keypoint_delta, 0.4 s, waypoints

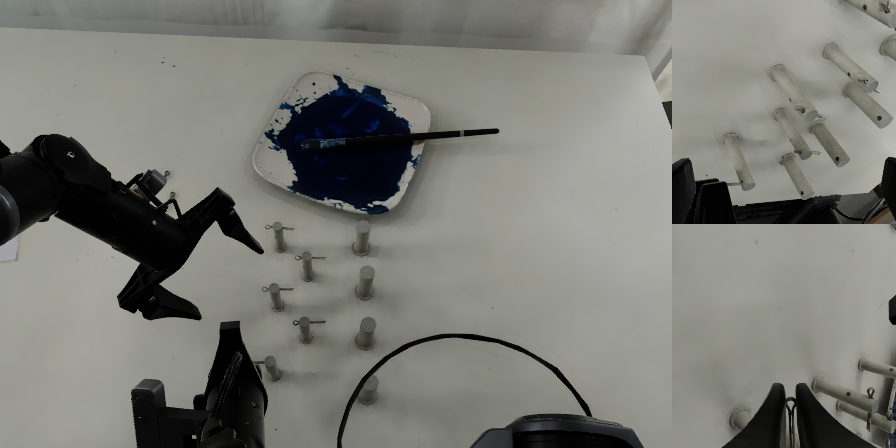R -105 648 170, -13 74 66, -4 -67 75, 5. L -123 595 262, 59 81 -8, 68 -43 59, 100. Camera 716, 1 87 49, 100 -2 0

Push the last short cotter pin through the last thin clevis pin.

R512500501502498504502504497 L500501499504498503497502497
